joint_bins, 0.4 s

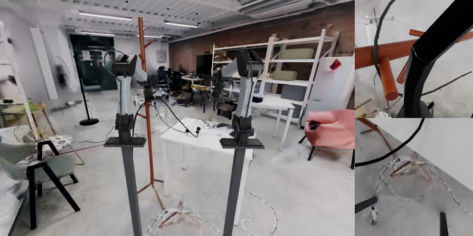R joints 14 88 63 -43 -9 6, 333 -198 1112, 33 24 -91, 20 -96 -18, 97. L joints -11 99 67 -17 -14 63, 458 262 1119, 67 11 -73, -67 -32 -67, 6. Camera -741 4 1407, 94 3 -34, 3 -100 0

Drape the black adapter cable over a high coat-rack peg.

128 128 128 128 128 128 255 149 146 149 126 142 145 0
